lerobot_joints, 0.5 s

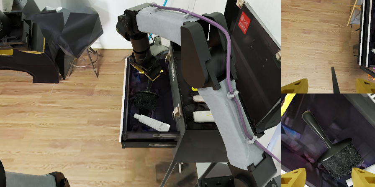R joints 29 139 124 -76 11 82, 421 -29 55, 7 -18 -98, -80 -60 5, 51. L joints 12 78 97 -83 6 11, 276 271 305, 44 -1 -90, -1 -100 0, 52. Camera -79 45 563, 62 -6 -78, -10 -100 0
{"right_j1.pos": 29.3, "right_j2.pos": 139.3, "right_j3.pos": 124.1, "right_j4.pos": -76.4, "right_j5.pos": 11.1, "right_j6.pos": 82.3, "right_grip.pos": 55, "left_j1.pos": 12.2, "left_j2.pos": 77.7, "left_j3.pos": 96.7, "left_j4.pos": -83.3, "left_j5.pos": 5.9, "left_j6.pos": 11.4, "left_grip.pos": 56}

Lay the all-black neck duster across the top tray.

{"right_j1.pos": 28.8, "right_j2.pos": 142.2, "right_j3.pos": 122.8, "right_j4.pos": -71.1, "right_j5.pos": 12.5, "right_j6.pos": 56.5, "right_grip.pos": 56, "left_j1.pos": 12.2, "left_j2.pos": 77.7, "left_j3.pos": 96.7, "left_j4.pos": -83.3, "left_j5.pos": 5.9, "left_j6.pos": 11.4, "left_grip.pos": 56}
